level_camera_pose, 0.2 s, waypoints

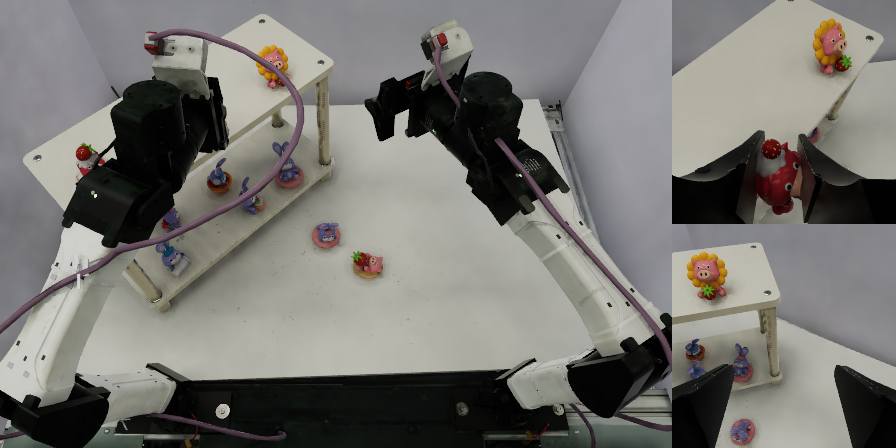R 90 534 550, -50 9 86, 86 -1 51, 82. L -186 527 511, 10 22 97, 99 1 -11, 28. Camera 952, 0 86 51, 100 0 0
R523633388450509586586499551082 L454632378510522597599501489028

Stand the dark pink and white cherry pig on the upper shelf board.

R523633388449509586586500551083 L445628400514522597598507484000
